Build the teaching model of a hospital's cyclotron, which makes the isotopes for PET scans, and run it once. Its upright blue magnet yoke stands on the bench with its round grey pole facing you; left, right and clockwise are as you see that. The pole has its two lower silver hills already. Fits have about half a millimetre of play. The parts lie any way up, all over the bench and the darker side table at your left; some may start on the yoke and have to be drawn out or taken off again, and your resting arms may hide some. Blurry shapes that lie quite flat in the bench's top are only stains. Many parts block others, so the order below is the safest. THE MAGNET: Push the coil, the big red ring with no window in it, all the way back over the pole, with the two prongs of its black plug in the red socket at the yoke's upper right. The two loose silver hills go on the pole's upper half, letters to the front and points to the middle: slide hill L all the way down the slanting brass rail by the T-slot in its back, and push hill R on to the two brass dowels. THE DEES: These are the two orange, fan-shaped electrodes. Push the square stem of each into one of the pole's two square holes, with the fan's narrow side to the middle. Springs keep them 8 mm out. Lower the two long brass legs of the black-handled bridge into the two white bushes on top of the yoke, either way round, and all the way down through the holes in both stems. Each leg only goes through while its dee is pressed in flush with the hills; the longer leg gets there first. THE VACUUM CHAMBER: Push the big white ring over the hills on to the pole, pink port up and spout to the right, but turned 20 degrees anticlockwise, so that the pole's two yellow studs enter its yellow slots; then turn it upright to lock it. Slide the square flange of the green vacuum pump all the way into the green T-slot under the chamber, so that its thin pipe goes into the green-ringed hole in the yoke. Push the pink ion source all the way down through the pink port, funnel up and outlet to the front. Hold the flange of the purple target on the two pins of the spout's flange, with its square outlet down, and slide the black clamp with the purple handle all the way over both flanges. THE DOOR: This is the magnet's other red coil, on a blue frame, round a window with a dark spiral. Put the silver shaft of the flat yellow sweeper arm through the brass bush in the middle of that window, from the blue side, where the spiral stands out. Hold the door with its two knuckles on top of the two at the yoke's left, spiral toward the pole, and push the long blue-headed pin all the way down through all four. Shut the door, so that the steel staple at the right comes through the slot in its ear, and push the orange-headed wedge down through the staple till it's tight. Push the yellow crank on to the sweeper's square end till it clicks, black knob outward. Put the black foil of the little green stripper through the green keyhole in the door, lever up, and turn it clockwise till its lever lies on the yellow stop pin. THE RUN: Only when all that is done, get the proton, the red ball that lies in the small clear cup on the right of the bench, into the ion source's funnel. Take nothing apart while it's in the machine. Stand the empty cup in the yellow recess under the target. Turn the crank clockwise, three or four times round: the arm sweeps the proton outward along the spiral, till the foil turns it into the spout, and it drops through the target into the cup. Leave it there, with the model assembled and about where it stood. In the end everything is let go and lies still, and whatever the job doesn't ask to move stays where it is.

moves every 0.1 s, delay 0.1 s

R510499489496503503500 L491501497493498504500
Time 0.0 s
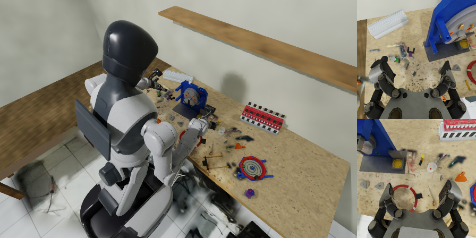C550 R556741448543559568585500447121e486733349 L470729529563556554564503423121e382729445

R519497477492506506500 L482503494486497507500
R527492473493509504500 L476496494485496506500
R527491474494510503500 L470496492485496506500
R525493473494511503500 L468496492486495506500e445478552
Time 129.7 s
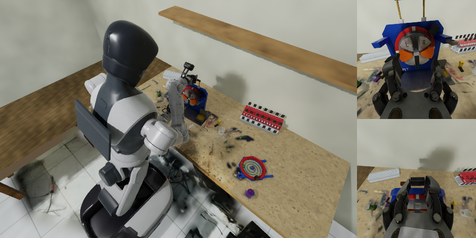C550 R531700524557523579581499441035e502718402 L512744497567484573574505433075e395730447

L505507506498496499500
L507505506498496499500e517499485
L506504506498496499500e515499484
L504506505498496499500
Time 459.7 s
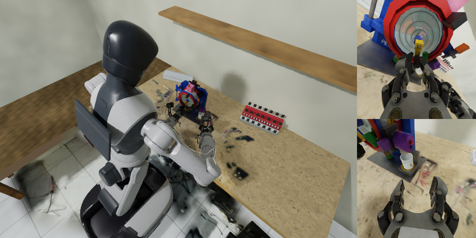C550 R554765464511529595599498489069e537704339 L516754494559498581557430457016e405729446

L493504506
L493503505
L493502505
L494502505
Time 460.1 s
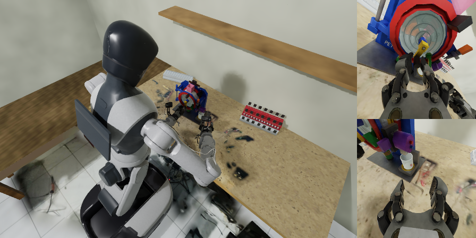C550 R554765464511529595599498489069e537704339 L514756495559499581557431457016e403729446

L497502503
L498501501
hold
hold
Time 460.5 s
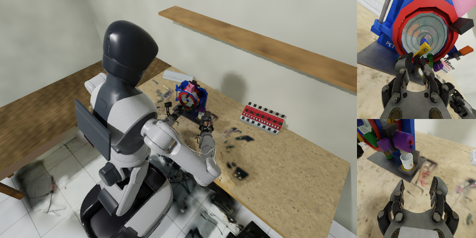C550 R554765464511529595599498489069e537704339 L513756496559499581557430457016e402729447

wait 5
L500501500500500500516
L500501500500500500516
L500500500500500500511
hold
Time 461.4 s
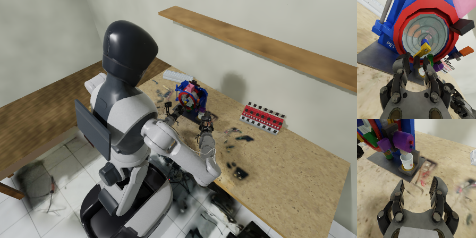C550 R554765464511529595599498489069e537704339 L512756496559499581557430457030e401729447

hold
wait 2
L493501490
L487501481
L485502477
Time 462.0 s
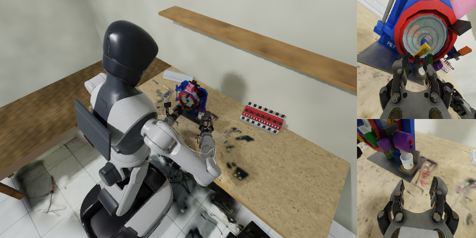C550 R554765464511529595599498489069e537704339 L511756494559498581557430457031e400729446

L487501481
L489501485
L494501491
L495500492
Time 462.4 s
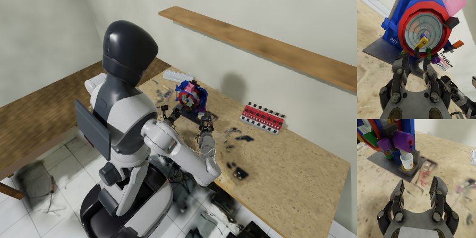C550 R554765464511529595599498489069e537704339 L506756488559499581557430457031e395730442

L494499492
L494501492
Re500500500 L497501495e497500501
L498500495
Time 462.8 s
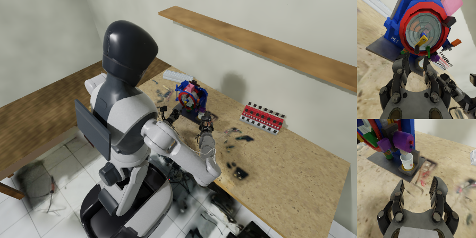C550 R554765464511529595599498489069e537704339 L504756485559499581557430457031e393730441

Re500500500 L499499497e499500505
L498499497
Re500500500 L499499498e499500506
L498499496
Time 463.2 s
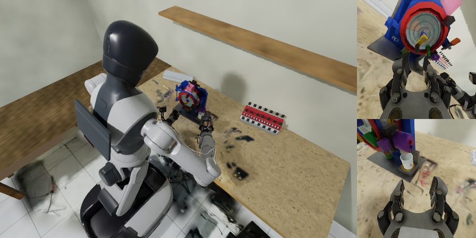C550 R554765464511529595599498489069e537704339 L503757484559499581557430458031e393730443

Re500500500 L499498497e499500505
Re500500500 L500499498e501500508
L499499497
L500498497
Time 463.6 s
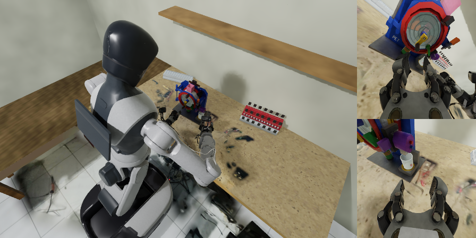C550 R554765464511529595599498489069e537704339 L502757483559499581557430458031e393730445

L500500499
hold
hold
hold
